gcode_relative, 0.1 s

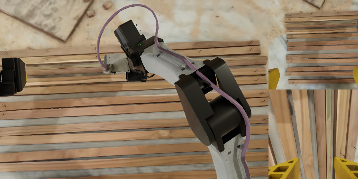R 419 -10 86, 26 10 -96, 96 -4 26, 44. L 276 278 419, 46 0 -89, 0 -100 -1, 94. Camera 55 10 922, 33 -2 -94, -5 -100 0

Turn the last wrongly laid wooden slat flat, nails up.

T1 G91 G1 X7.0 Y-0.9 Z-2.5 A1.2 B4.0 C0.2 S50.5
